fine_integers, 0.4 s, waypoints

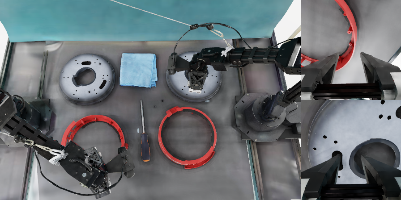R 152 -209 37, 1 2 -100, 99 -15 1, 34. L -200 157 85, 14 9 -99, -93 -33 -16, 38. Camera -263 -14 958, 34 -2 -94, -2 -100 1
15209,-20933,3669,-23779,-20361,-341,3445,-19985,15720,8467,-24433,17236,-910,3763

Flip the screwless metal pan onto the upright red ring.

15035,-21299,3384,-23772,-20409,-225,3352,-20101,15642,9332,-24453,17359,-871,3804
